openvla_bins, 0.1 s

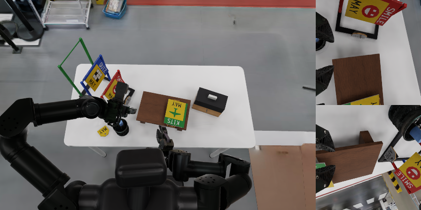R 9 136 1225, -24 -60 76, 31 -79 -53, 28. L -158 17 1126, 14 -4 99, 95 27 -13, 47. Camera 1315, 2 -37 -93

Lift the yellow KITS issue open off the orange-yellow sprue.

138 131 128 135 145 127 75 131 123 128 129 127 128 130
